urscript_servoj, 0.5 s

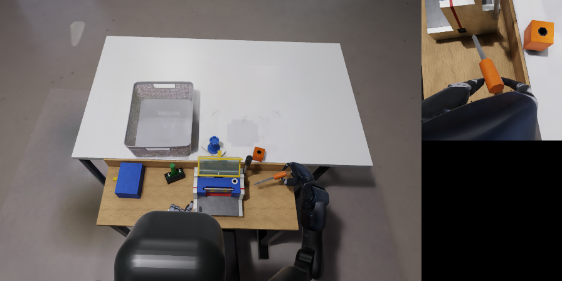R joints -22 -34 -11 -4 -40 17 61, 451 -356 79, 13 54 -83, 99 -16 5, 24, tips -18 97 165, -19 139 179, -22 93 113, -40 97 114, -58 100 109. L joints 8 5 -27 -5 107 5 49, 320 14 81, 88 -37 -30, 15 -38 91, 26, tips -11 110 156, -12 160 164, 3 107 105, 22 112 108, 41 115 108. Camera 29 -47 1141, 48 -1 -88, 2 -100 2
servoj([-0.3771, -0.6005, -0.1954, -0.0775, -0.6949, 0.2975, 1.0651]) # right
rq_move(177) # right
set_thumb([-0.018, 0.097, 0.165]) # right
set_index([-0.019, 0.139, 0.179]) # right
set_middle([-0.022, 0.093, 0.113]) # right
set_ring([-0.040, 0.097, 0.114]) # right
set_little([-0.058, 0.100, 0.109]) # right
servoj([0.1382, 0.0948, -0.4692, -0.0816, 1.8755, 0.0788, 0.8549]) # left
rq_move(171) # left
set_thumb([-0.011, 0.110, 0.156]) # left
set_index([-0.012, 0.160, 0.164]) # left
set_middle([0.003, 0.107, 0.105]) # left
set_ring([0.022, 0.112, 0.108]) # left
set_little([0.041, 0.115, 0.108]) # left

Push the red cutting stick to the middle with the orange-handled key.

servoj([-0.5592, -0.6753, -0.0259, -0.1806, -0.8619, 0.2546, 1.1050]) # right
rq_move(255) # right
rq_move(154) # left
